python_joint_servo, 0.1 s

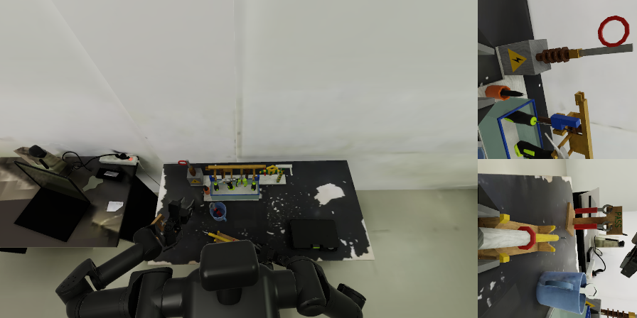R joints 27 -43 35 -93 -9 -33 20, 167 -83 40, 39 88 -26, 91 -41 0, 45. L joints 8 75 -29 -137 65 9 37, 393 208 201, 83 -26 -50, -30 -95 0, 45. Camera 44 -28 1300, 46 -3 -89, -6 -100 0
right.servo_j([0.465, -0.755, 0.606, -1.624, -0.156, -0.577, 0.357])
right.gripper.move(0.045)
left.servo_j([0.147, 1.317, -0.514, -2.383, 1.132, 0.153, 0.639])
left.gripper.move(0.045)

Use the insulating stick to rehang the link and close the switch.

right.servo_j([0.448, -0.736, 0.615, -1.609, -0.147, -0.570, 0.361])
right.gripper.move(0.044)
left.gripper.move(0.046)
